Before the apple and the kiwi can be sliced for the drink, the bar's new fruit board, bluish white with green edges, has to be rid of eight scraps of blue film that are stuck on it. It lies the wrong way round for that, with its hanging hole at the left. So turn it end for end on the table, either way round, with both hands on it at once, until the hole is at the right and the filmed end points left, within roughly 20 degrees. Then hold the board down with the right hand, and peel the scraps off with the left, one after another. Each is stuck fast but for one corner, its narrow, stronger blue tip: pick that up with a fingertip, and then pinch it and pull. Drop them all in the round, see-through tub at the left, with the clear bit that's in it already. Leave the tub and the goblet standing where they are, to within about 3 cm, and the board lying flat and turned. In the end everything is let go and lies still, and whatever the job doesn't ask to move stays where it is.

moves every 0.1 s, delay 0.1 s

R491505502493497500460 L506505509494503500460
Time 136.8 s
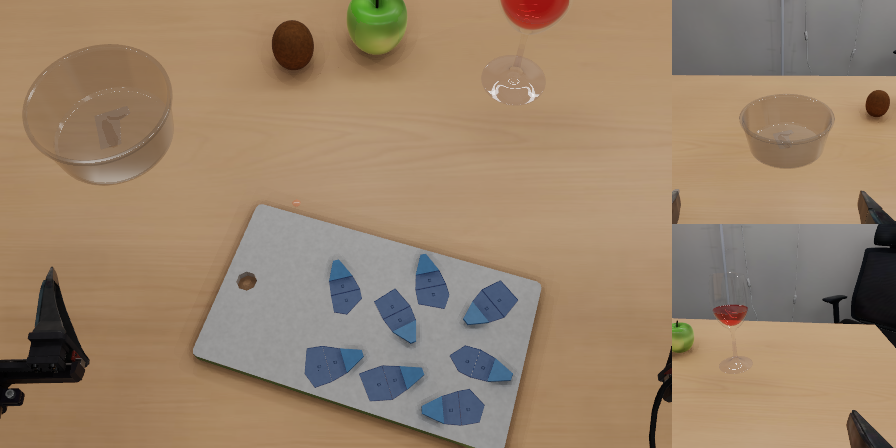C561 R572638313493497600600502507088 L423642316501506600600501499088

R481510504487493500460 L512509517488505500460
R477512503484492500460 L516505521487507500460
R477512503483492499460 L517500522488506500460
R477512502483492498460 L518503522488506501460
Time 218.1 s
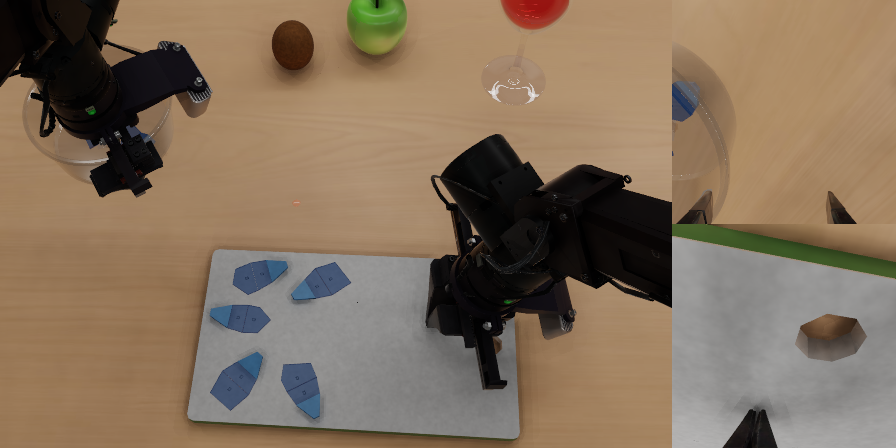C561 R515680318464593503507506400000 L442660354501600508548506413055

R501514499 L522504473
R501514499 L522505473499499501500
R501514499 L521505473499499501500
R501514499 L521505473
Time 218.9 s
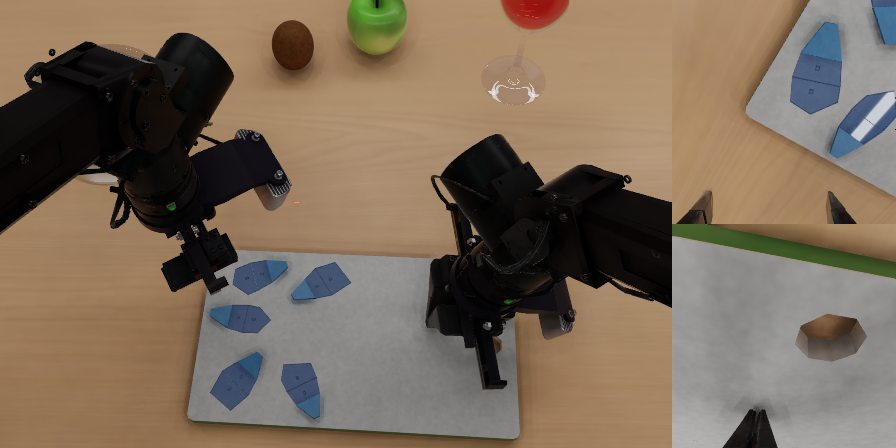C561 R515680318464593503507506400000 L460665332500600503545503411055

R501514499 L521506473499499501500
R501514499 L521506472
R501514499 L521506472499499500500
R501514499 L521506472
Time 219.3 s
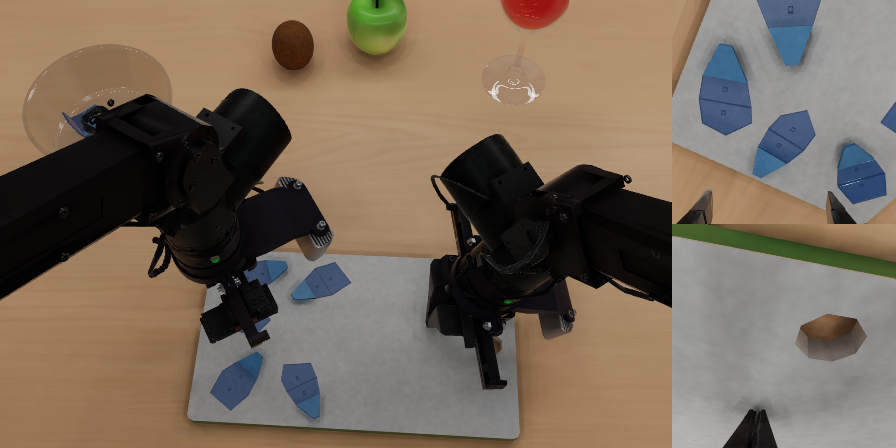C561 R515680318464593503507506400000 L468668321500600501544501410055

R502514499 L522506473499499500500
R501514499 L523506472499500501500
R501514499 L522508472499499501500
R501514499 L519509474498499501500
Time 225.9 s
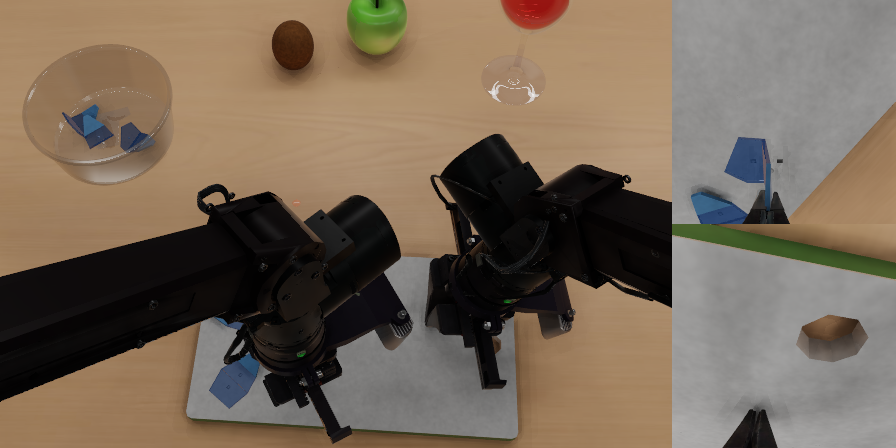C561 R514680319464593503507506400000 L483671303498600497543498410002

R503514498500500496500 L502490499
R503514498500500496500 L499501498
R503514498500499496500
R503514498500499496500
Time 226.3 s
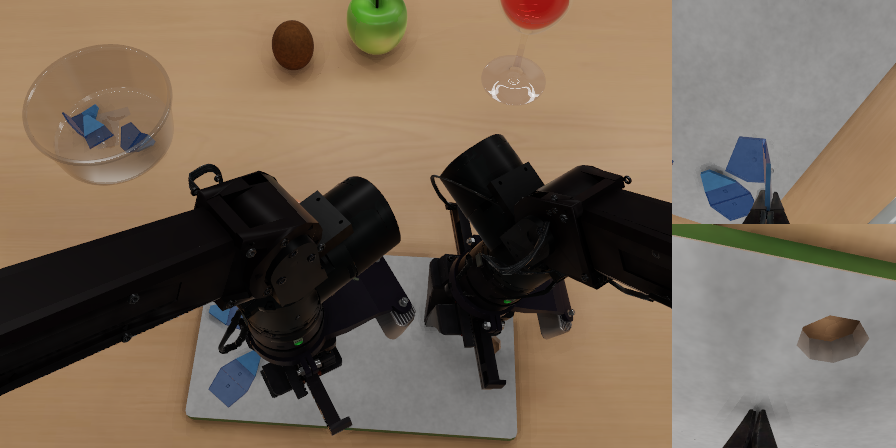C561 R514680319464593504507507400000 L484667303500600497543498410002

R503514498500500496500
R503514498500500496500
R503514498500500496500
R503514498500499496500
R503514498500499496500
R503514498500500496500
R503514498500500496500
R503514498500500496500
R503514498500499496500 L492493510501496500499
R503514498500499496500 L485486520502493499499
R503514498500500496500 L480483528503491499499
R503514498500500496500 L479483530504492499499
R503514498500500496500 L478487530503492499499
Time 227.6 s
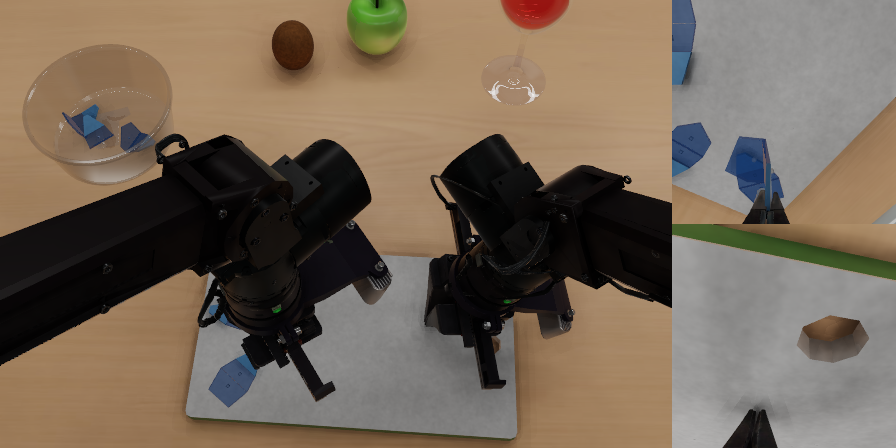C561 R514680319464593504507507400000 L479664310500600498550498413002

R503514498500499496500 L478489530503492499499
R503514498500499496500 L478490531504492499499
R503514498500500496500 L478492530503492499499
R503514498500500496500 L477492531503492500499
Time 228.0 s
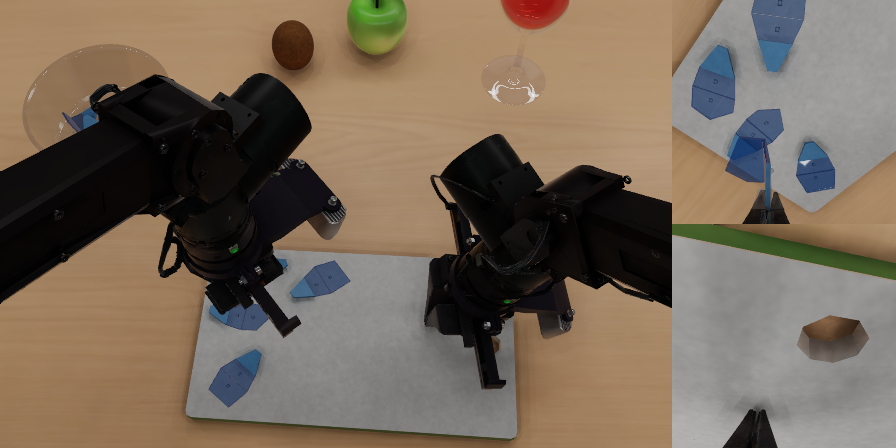C561 R514680319464593504507507400000 L471660321502600501559500419002

R503514498500500496500 L478492531503492500499
R503514498500500496500 L478492530503492500499
R503514498500499496500 L477493530503491499499
R503514498500499496500 L477493531503491499499
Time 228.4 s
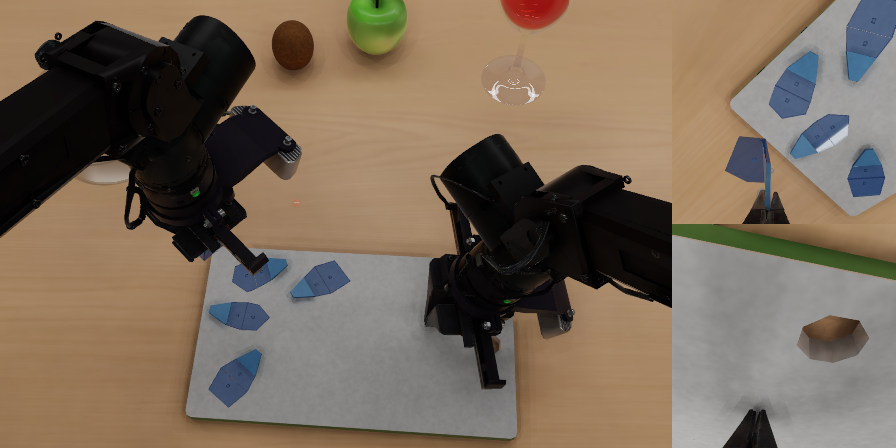C561 R514680319464593504507507400000 L463658332503600504568501427002

R503514498500500496500 L477492531503492499499
R503514498500500496500 L478492530503492499499
R503514498500500496500 L478492529503492499499
R503514498500499496500 L479492529502491499499
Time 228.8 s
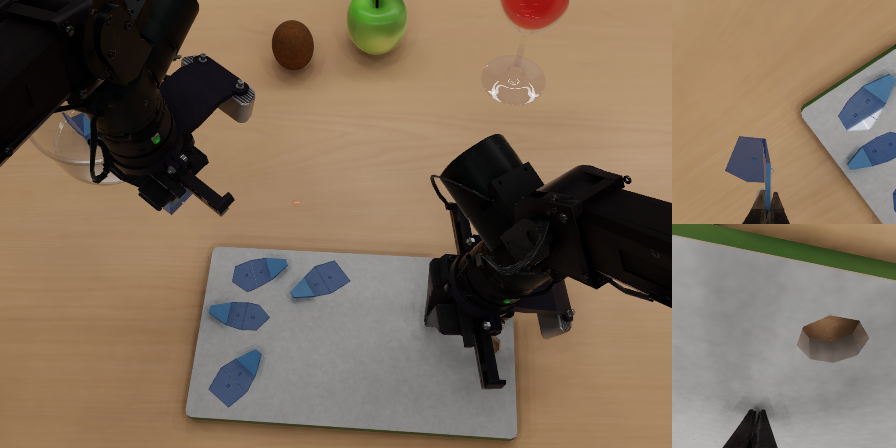C561 R514680319464593504507507400000 L454655344503600508576503435002

R503514498500499496500 L478492530502491499499
R503514498500500496500 L478494530503491499499
R503514498500500496500 L477495529503491499499
R503514498500500496500 L478496530503491499499
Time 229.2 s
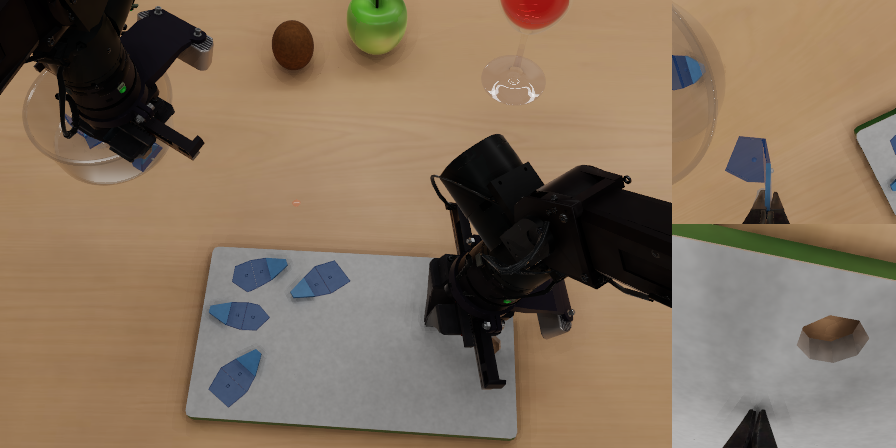C561 R514680319464593504507507400000 L446653356503599511582504444002

R503514498500500496500 L478497530502491499499
R503514498500499496500 L478500529502491498499
R503514498500499496500 L477502529502491498499
R503514498500500496500 L485501518502494499499
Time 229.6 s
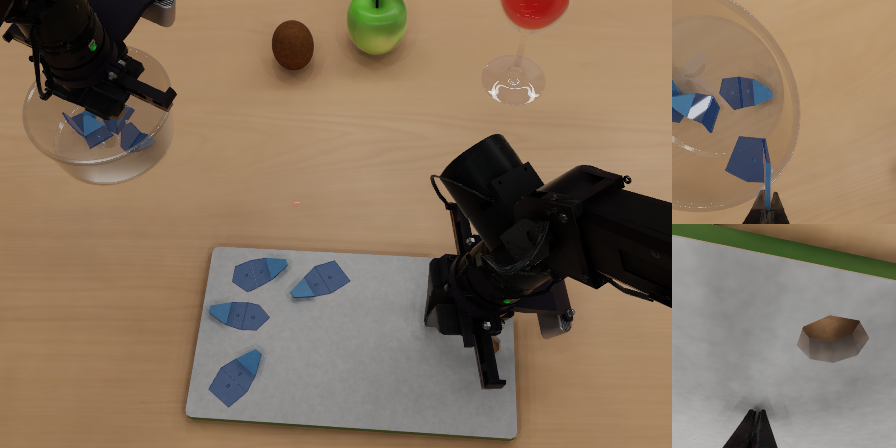C561 R514680319464593504507507400000 L438654367503599514588504453002

R503514498500500496500 L488504515502494499499
R503514498500500496500 L489506516503494499499
R503514498500499496500 L489509518503494499499
R503514498500499496500 L491504513502495500499
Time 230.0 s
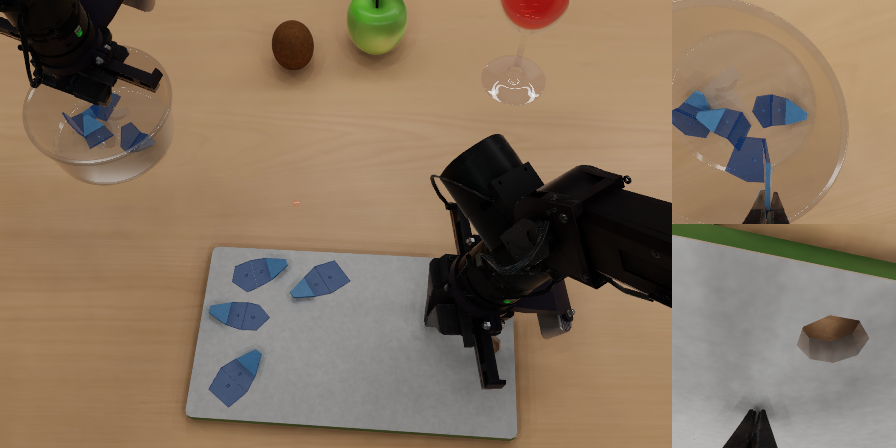C561 R514680319464593504507507400000 L433657373503599515591503459002

R503514498500500496500 L493503511503496500499
R503514498500500496500 L494504509502496500499
R503514498500500496500 L494506509502496500499
R503514498500499496500 L494505508502496500499
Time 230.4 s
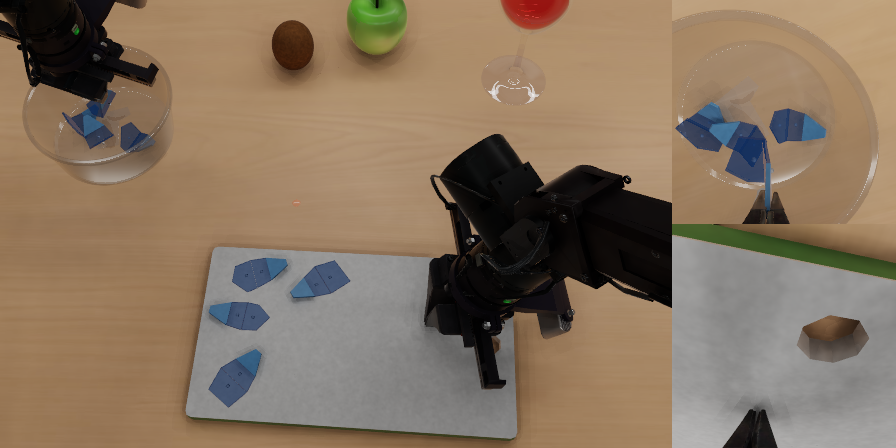C561 R514680319464593504507507400000 L431660376503599515593503462002

R503514498500499496500 L494503508503497500499
R503514498500500496500 L495504508503497500499
R503514498500500496500 L495504508502497500499
R503514498500500496500 L495504508502497500499
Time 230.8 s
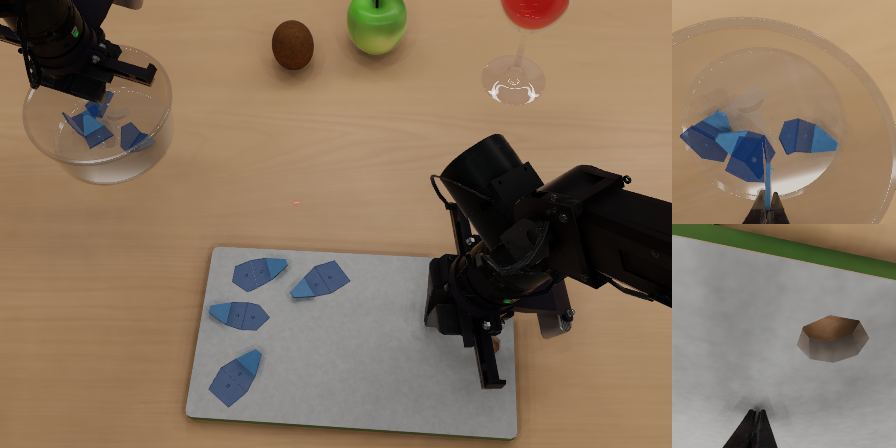C561 R514680319464593503507507400000 L430662377503599517593503465002

R503514498500499496500 L496501506502498500499
R503514498500499496500 L497498505
R503514498500500496500 L498497503
R503514498500500496500 L498497503
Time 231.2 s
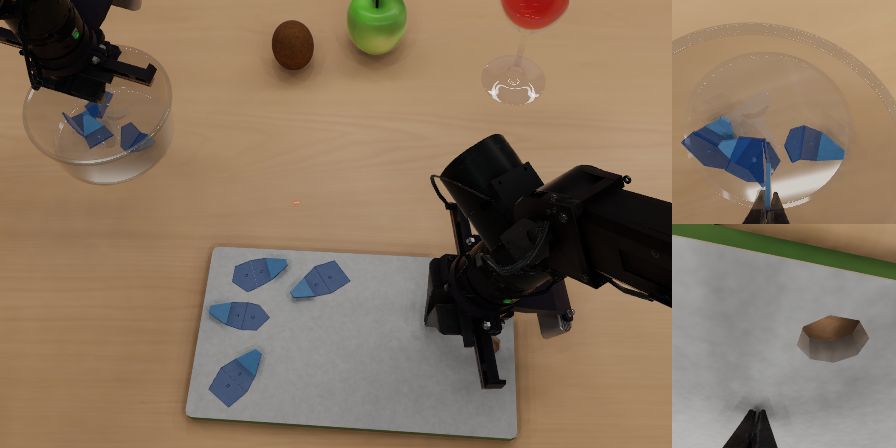C561 R514680319464593503507507400000 L429663378503599517594503466002

R503514498500500496500 L498497503
R503514498500499496500 L498497503
R503514498500499496500 L499497502
R503514498500500496500 L499497501
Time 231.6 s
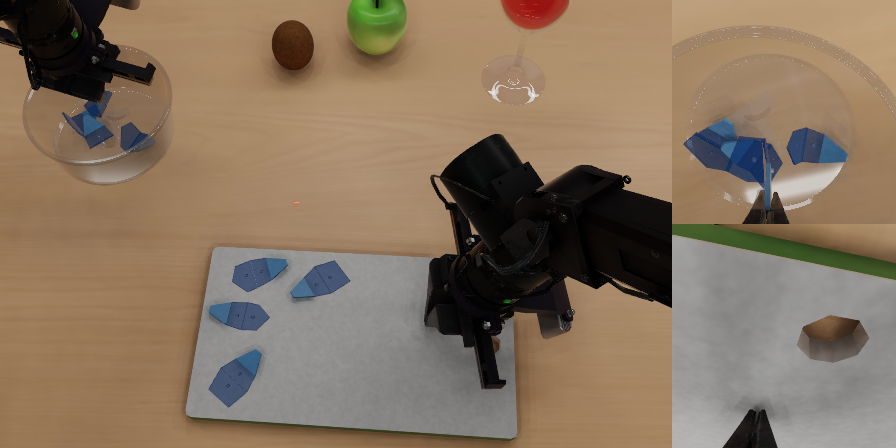C561 R514680319464593503507507400000 L429663379503598517594503466002

R503514498500500496500 L499498501
R503514498500500496500 L499498501
R503514498500499496500
R503514498500499496500
R503514498500500496500
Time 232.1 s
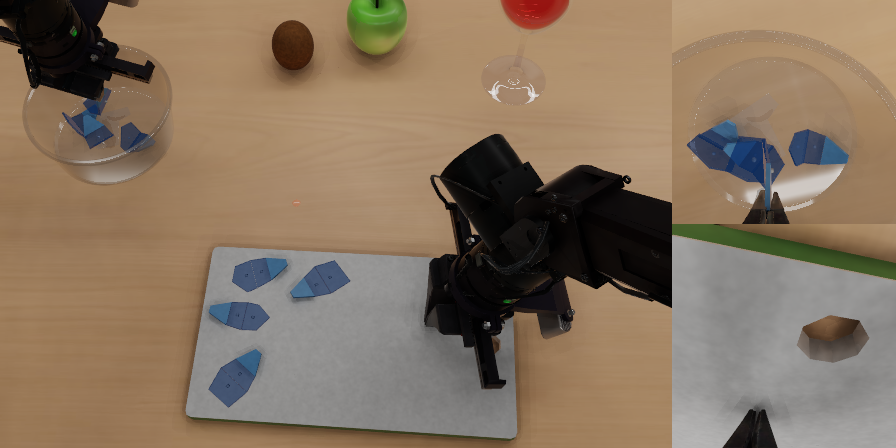C561 R514680319464593503507507400000 L429663379503598518594504467002

R503514498500500496500
R503514498500500496500 L500496499500500500540
R503514498500499496500 L500493499500500500540
R503514498500499496500 L510489490499496500540
R503514498500500496500 L521489480497491499525
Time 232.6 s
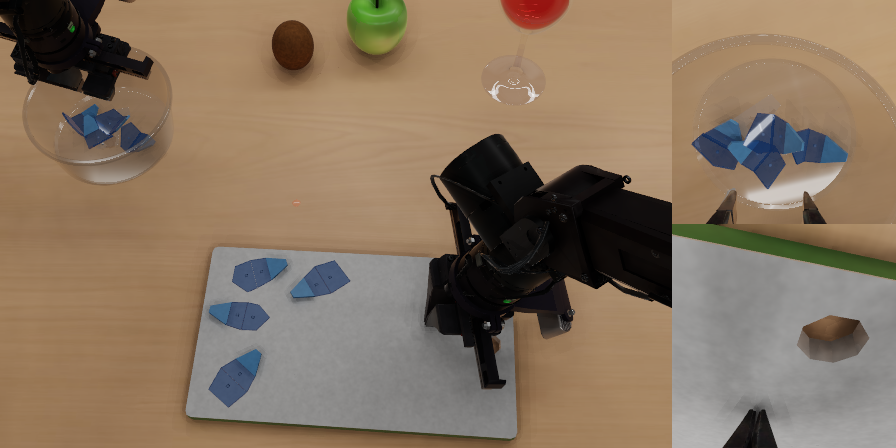C561 R514680319464593503507506400000 L429661379502598519595504468038

R503514498500500496500 L528492474496489499512
R503514498500500496500 L532496473496488498500
R503514498500500496500 L529502473496487499500
R503514498500499496500 L528505474496487499500
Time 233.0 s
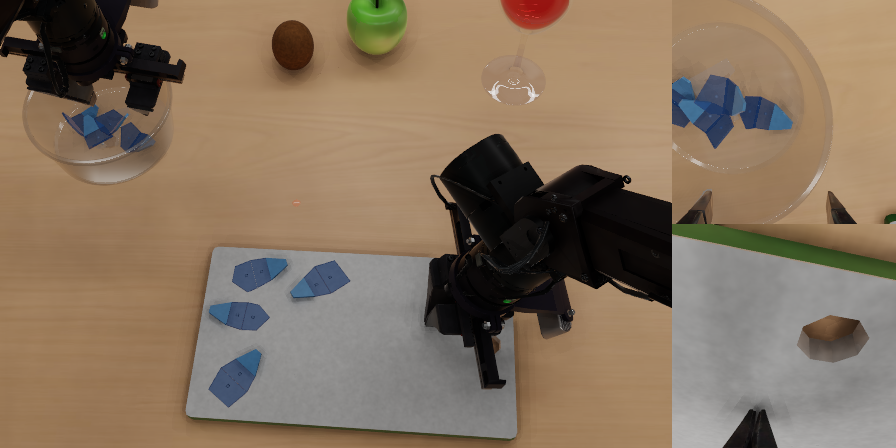C561 R514680319464593503507506400000 L439657370501599515598502479055

R503514498500499496500 L527507476497487499500
R503514498500500496500 L527508476497487499500
R503514498500500496500 L527509476497487499500
R503514498500500496500 L528511476497487499500
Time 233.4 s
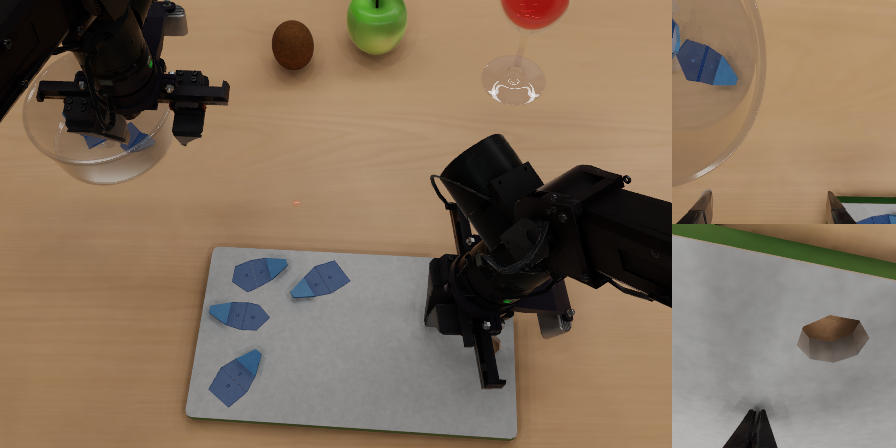C561 R514680319464593503507506400000 L449659360500599511600501495055

R503514498500499496500 L526512476497487499500
R503514498500499496500 L527512476497487499500
R503514498500500496500 L527512476497487499500
R503514498500500496500 L527513476497487499500
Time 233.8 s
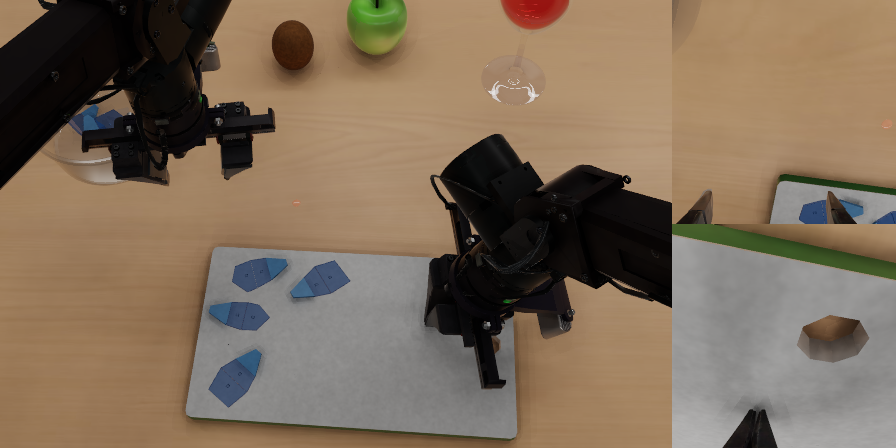C561 R514680319464593503507506400000 L459663351500600508600500510055

R503514498500500496500 L526513476497487500500
R503514498500499496500 L526513476497487499500
R503514498500499496500 L527513475497487499500
R503514498500500496500 L527513475497487499500
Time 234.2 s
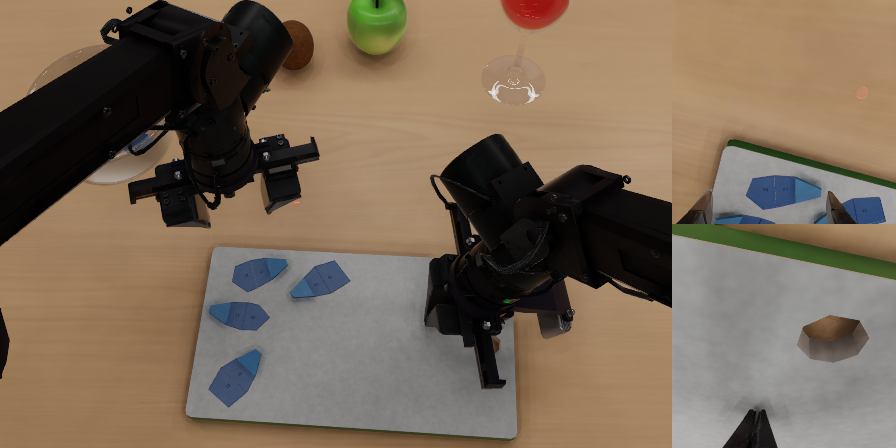C561 R514680319464593503507506400000 L469667342499600505597500524055

R503514498500500496500 L527514474496487499500
R503514498500500496500 L525514476496488499500
R503514498500499496500 L516511484497491499500
R503514498500499496500 L513512487497493500500
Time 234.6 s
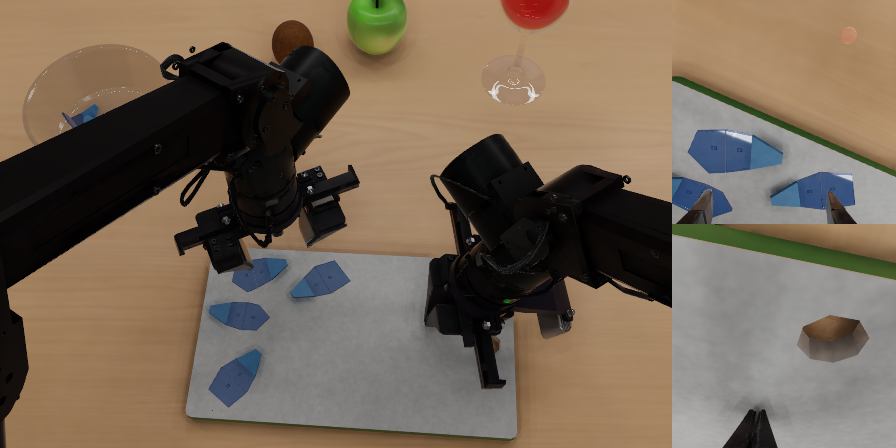C561 R514680319464593503507506400000 L479671333500600502593499537055

R503514498500500496500 L511514487497494500500
R503514498500500496500 L510514487497494500500
R503514498500500496500 L509513487497495500500
R503514498500499496500 L507511490497496500500
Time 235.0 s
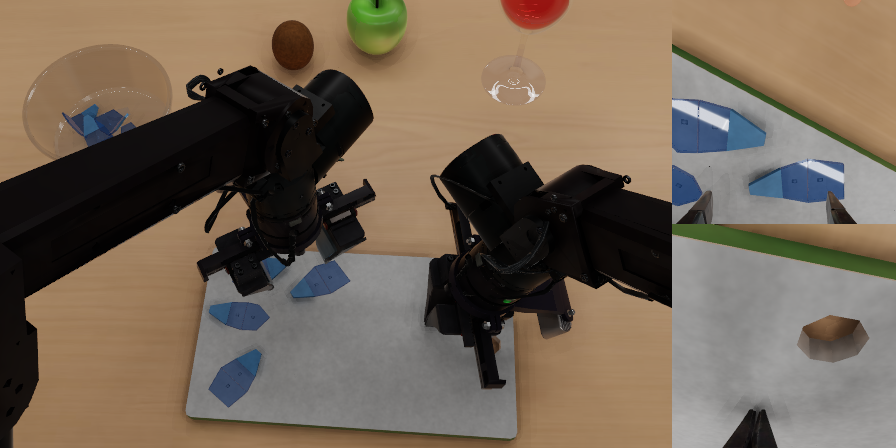C561 R514680319464593503507506400000 L483673330501600501590498544055

R503514498500499496500 L504509493497498501500
R503514498500500496500 L501510495
R503514498500500496500 L500512496
R503514498500500496500 L499512496
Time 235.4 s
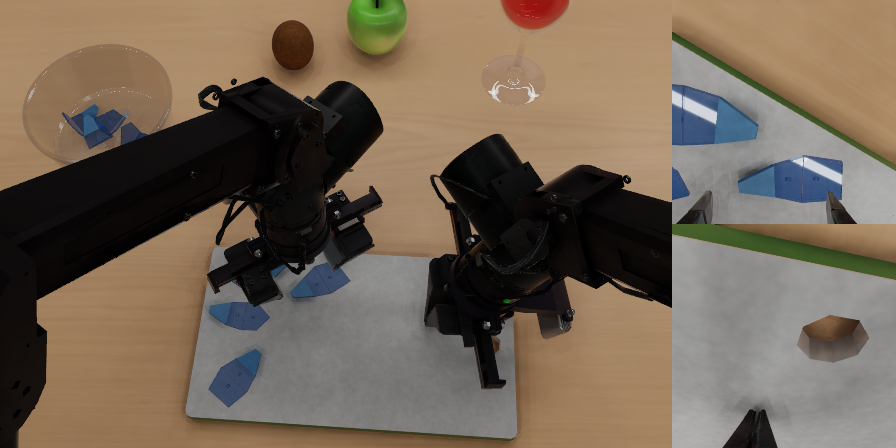C561 R514680319464593503507506400000 L484675329501600501588499547055

R503514498500499496500 L499513496
R503514498500499496500 L499512496
R503514498500500496500 L499510496
R503514498500500496500 L499507496
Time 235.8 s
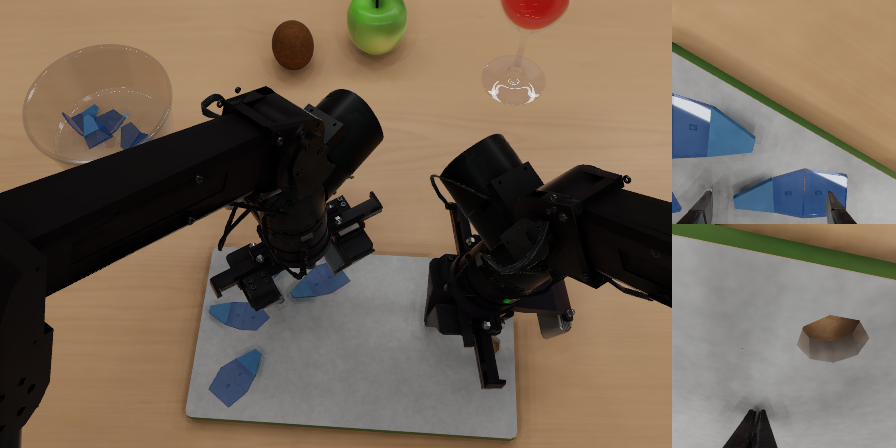C561 R514680319464593503507506400000 L484678328501600501588499547055

R503514498500500496500 L499506496
R503514498500499496500 L499506496
R503514498500499496500 L499506496
R503514498500500496500 L499506496
R503514498500500496500 L499504496
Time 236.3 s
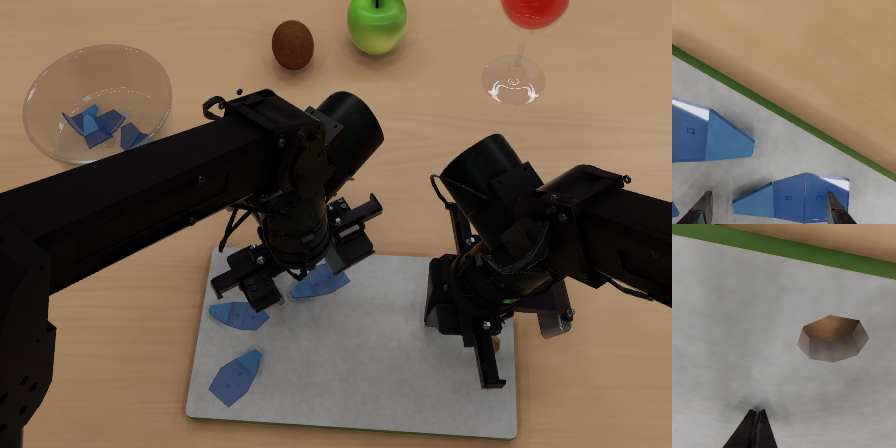C561 R514680319464593503507506400000 L484678328501600501588499547055

R503514498500500496500 L499504496
R503514498500499496500 L499503496
R503514498500499496500 L499503496
R503514498500500496500 L499503496
R503514498500500496500 L499503497
R503514498500500497500 L499503497
R503514498500499496500 L499503497
R503514498500499496500 L499503497
R503514498500500496500 L499503497
R503514498500500496500 L499503497
R503514498500500496500 L499503497
R503514498500500496500 L501502497499500501464
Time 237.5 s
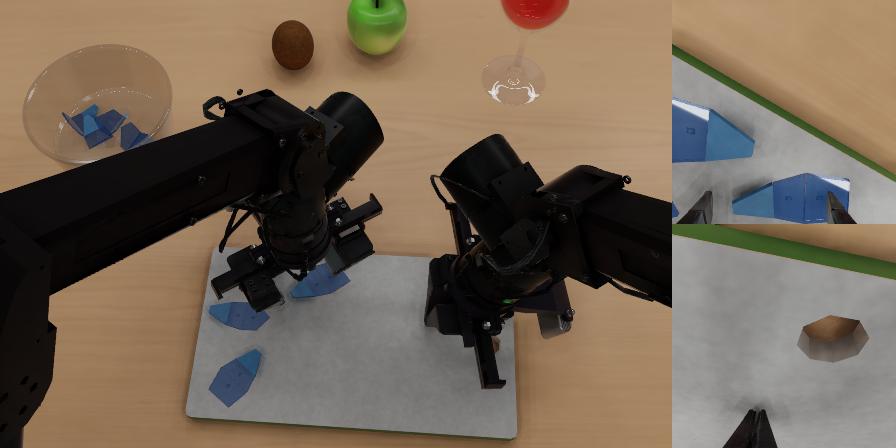C561 R514680319464593504507507400000 L484679328501600500588499547055

R503514498500499496500 L503501498499500500464
R503514498500499496500 L500500496498500502476
R503514498500500496500 L505500500499500498493
R503514498500500496500 L507498501
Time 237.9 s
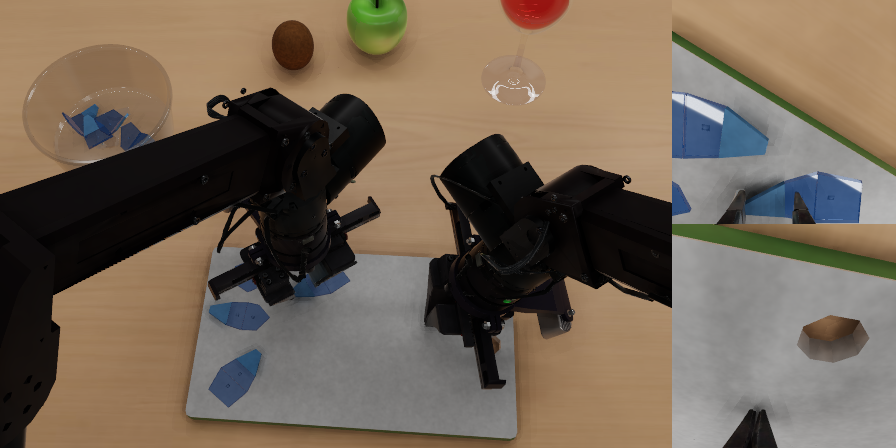C561 R514680319464593503507507400000 L483678328498600499588502547022

R503514498500500496500 L507495501500500497500
R503514498500499496500 L508492501500500497500
R503514498500499496500 L509490502500500497500
R503514498500500496500 L509491502501500496500
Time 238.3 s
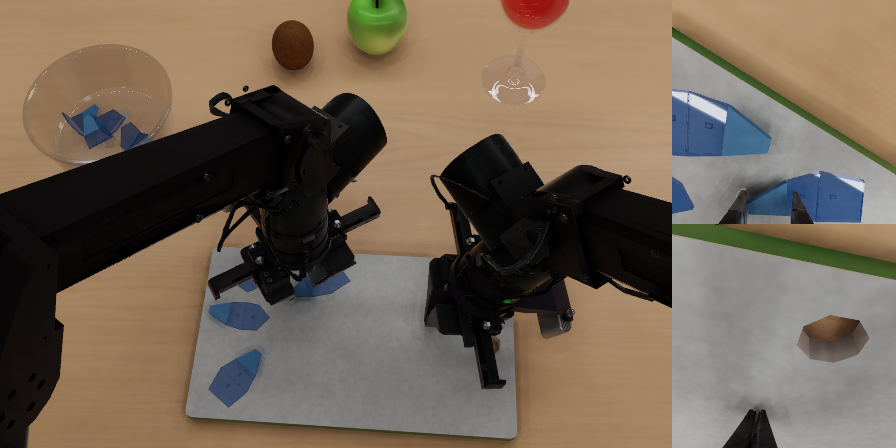C561 R514680319464593503507507400000 L483678327497600498588504547021

R503514498500500496500 L509493502501500496500
R503514498500500496500 L508494503502500496500
R503514498500499496500 L508495503502501496500
R503514498500499496500 L508495503502501496500
R503514498500500496500 L508494503502500496500
R503514498500500496500 L507495503502500496500
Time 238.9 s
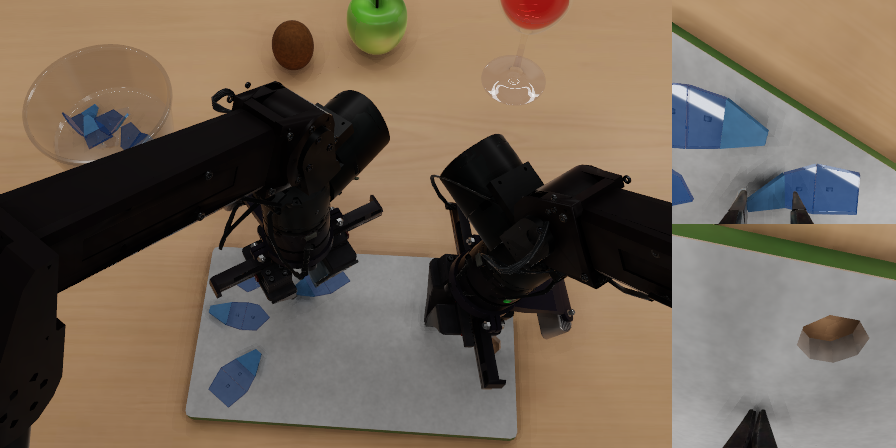C561 R514680319464593503507507400000 L484677327497600498588504547021

R503514498500500496500 L507496502501500497500
R503514498500500496500 L505498502
R503514498500499496500 L503499502
R503514498500499496500 L493501501
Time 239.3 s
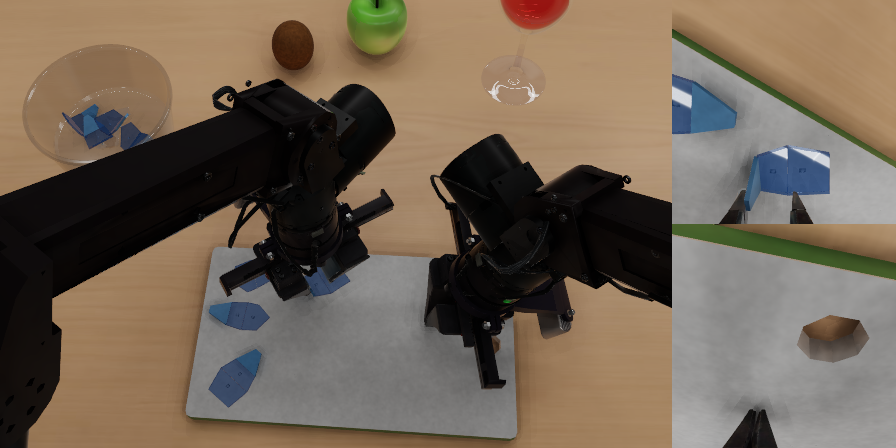C561 R514680319464593503507507400000 L487676328503600499588498547021

R503514498500500496500 L492501500500500503500
R503514498500500496500 L493501500500500503500
R503514498500500496500 L495501499
R503514498500499496500 L496501500
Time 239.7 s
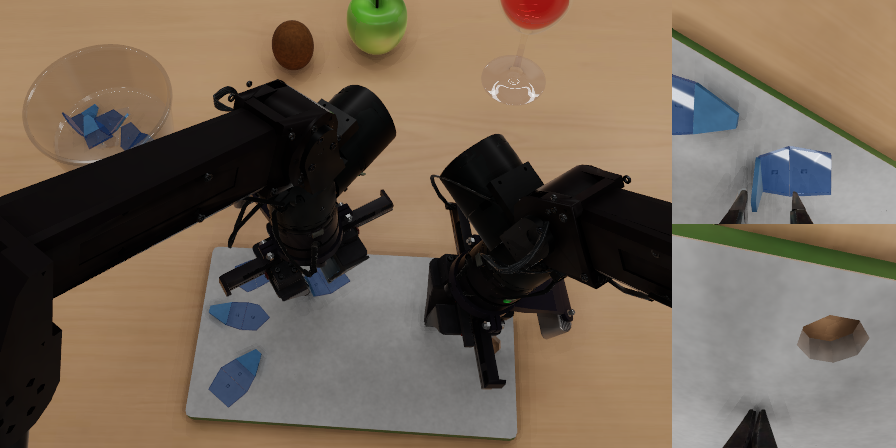C561 R514680319464593503507506400000 L487676328502600499589499546021

R503514498500499496500 L498500500
R503514498500500496500
R503514498500500496500
R503514498500500496500
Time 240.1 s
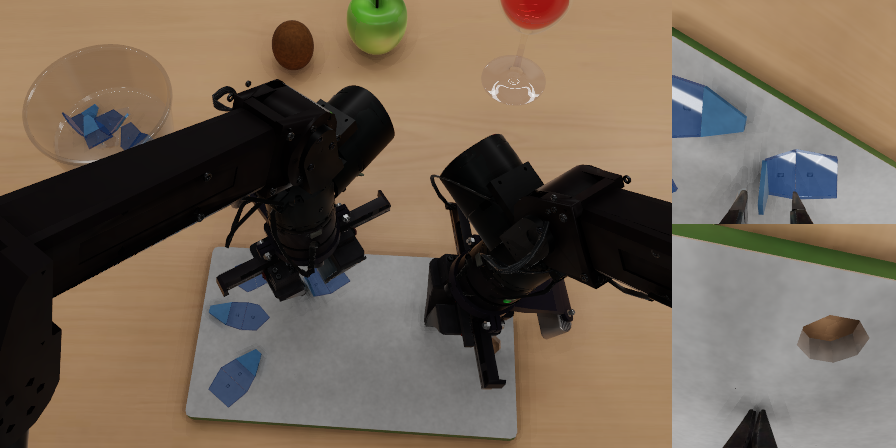C561 R514680319464593503507506400000 L486676328501600499588500547021

R503514498500499496500
R503514498500499496500 L499504499500500500480
R503514498500500496500 L498508499500500500480
R503514498500500496500 L499506500500500500492
R503514498500500496500 L500503501
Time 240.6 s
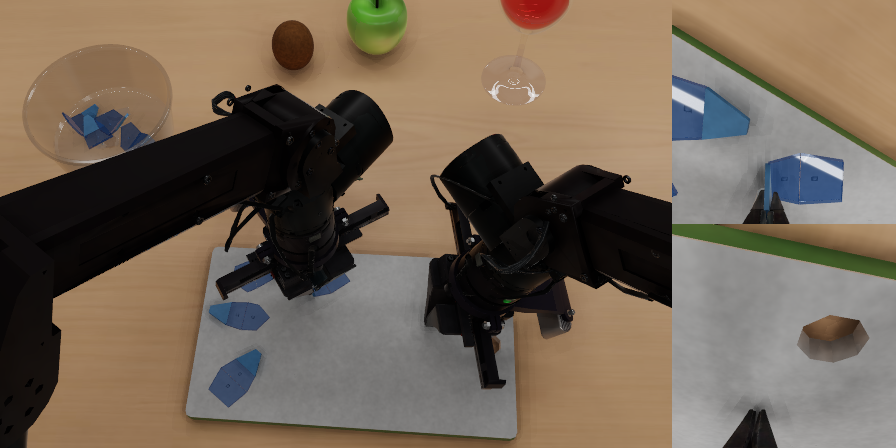C561 R514680319464593503507506400000 L486677327501600499588500547001

R503514498500499496500 L501499502
R503514498500499496500 L503494502
R503514498500500496500 L506489504
R503514498500500496500 L508485506
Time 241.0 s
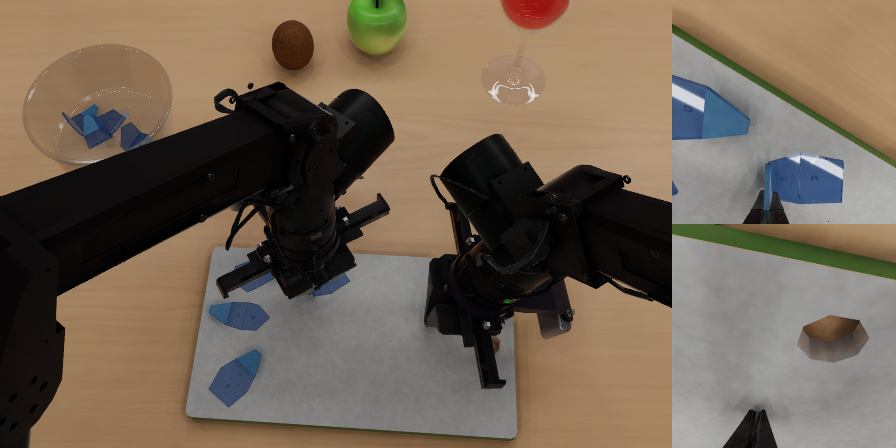C561 R514680319464593503507506400000 L486677327500600498588501547001

R503514498500500496500 L508476506
R503514498500499496500 L505473505
R504515498500500496500 L500480500
R505515498500500496500 L500488500
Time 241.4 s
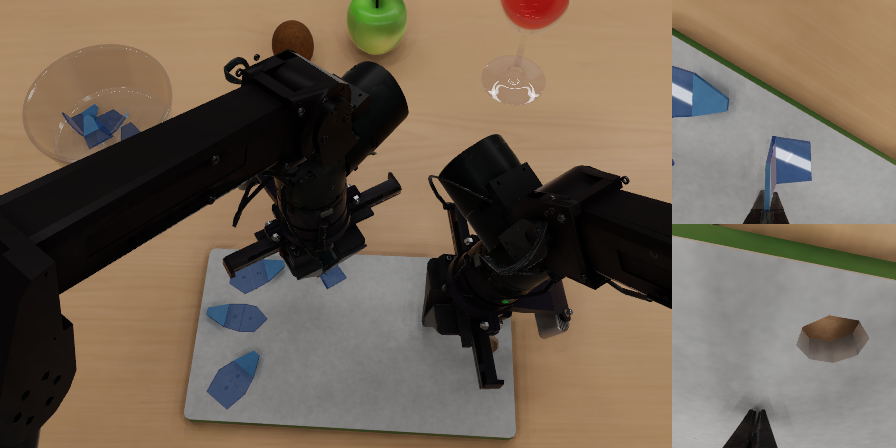C561 R514680319463593504507507401000 L488669329500600499589501546001

R505514498500500496500 L499498499
R505514498500500496500
R505514498500500496500
R505514498499500495500
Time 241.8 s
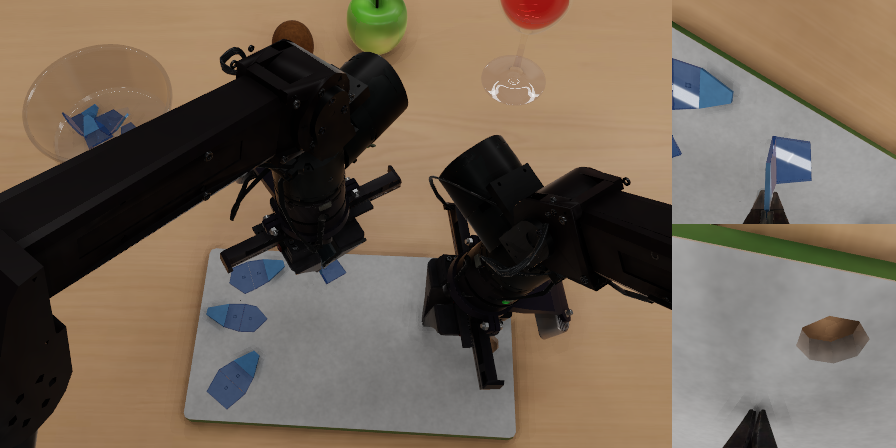C561 R514680319463593504507507401000 L488668329500600499589501546001

R505514498499500495500
R505515498499500495500
R505515498500500496500
R505514498500500496500
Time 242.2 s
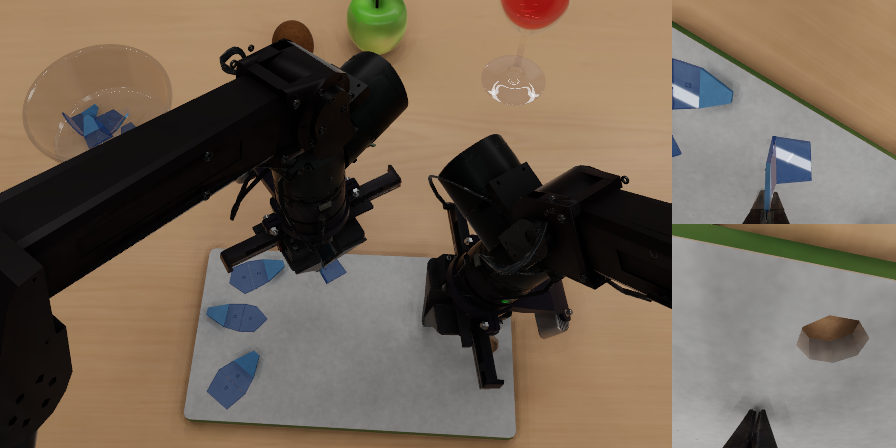C561 R514680319463593504507507401000 L488668329500600499589501547002

R505514498500500496500
R505514498500500496500
R505514498500500496500
R505515498499500495500
